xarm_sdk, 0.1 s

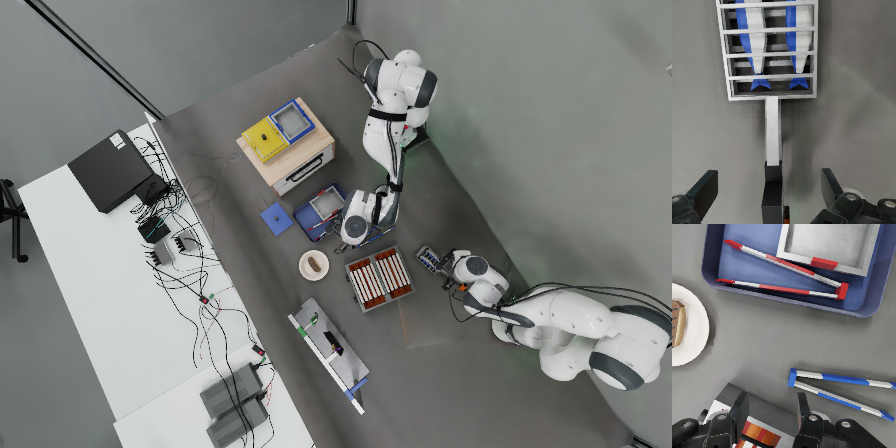R 430 -160 180, -3 0 -100, -94 -34 3, 42. L 110 211 54, -3 15 -99, -96 -27 -1, 83. Camera 563 -58 1479, -8 -15 -99, -86 50 0
right.set_servo_cartesian([429.6, -160.1, 180.2, 178.4, 0.5, -70.3])
right.set_gripper_position(424)
left.set_servo_cartesian([110.3, 211.2, 54.2, -179.4, 8.9, -74.3])
left.set_gripper_position(843)

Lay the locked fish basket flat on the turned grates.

right.set_servo_cartesian([452.5, -185.9, 188.3, 178.0, 0.1, -70.6])
right.set_gripper_position(426)
left.set_servo_cartesian([113.7, 185.8, 52.0, -180.1, 7.0, -73.9])
left.set_gripper_position(850)
